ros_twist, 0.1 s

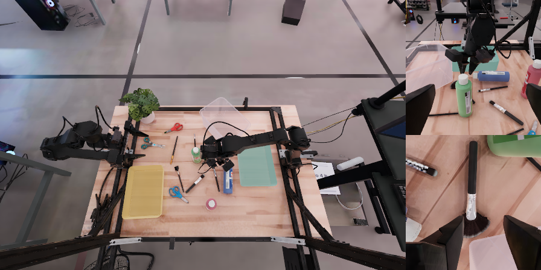R 25 -49 100, 25 16 -95, 75 59 30, 34. L -5 253 302, -1 -96 -27, -100 1 -1, 80. Camera -254 12 925, 43 1 -90, 0 -100 -1

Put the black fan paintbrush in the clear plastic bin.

right_twist: {linear: {x: 0.051, y: 0.001, z: -0.118}, angular: {x: -0.61, y: 0.00, z: 0.00}}
right_gripper: {position: 0.032}
left_twist: {linear: {x: 0.000, y: 0.000, z: 0.000}, angular: {x: 0.00, y: 0.00, z: 0.00}}
left_gripper: {position: 0.080}
